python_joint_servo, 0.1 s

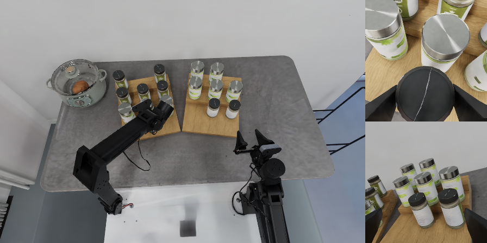R joints -1 1 10 -7 -12 19, 232 -270 211, 98 19 -2, 17 -93 -34, 88. L joints -38 97 77 -48 -37 -61, 360 148 142, 57 29 -77, 49 -87 3, 56. Camera -97 15 976, 46 -3 -89, -6 -100 0
right.servo_j([-0.010, 0.019, 0.172, -0.123, -0.209, 0.337])
right.gripper.move(0.088)
left.servo_j([-0.661, 1.687, 1.335, -0.838, -0.639, -1.067])
left.gripper.move(0.056)

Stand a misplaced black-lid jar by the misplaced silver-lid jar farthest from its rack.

left.servo_j([-0.598, 1.739, 1.413, -1.081, -0.740, -1.385])
left.gripper.move(0.015)
